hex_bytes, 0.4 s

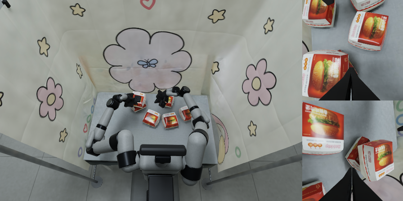R 39 1143 658, -64 76 -12, -75 -59 29, 1. L -107 1131 632, 57 82 7, -16 20 -97, 0. Camera 1326, 0 86 51, 100 0 0

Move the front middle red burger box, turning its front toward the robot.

80D74B8C79347E9A65FC490D98F96B8607A26FBFBC
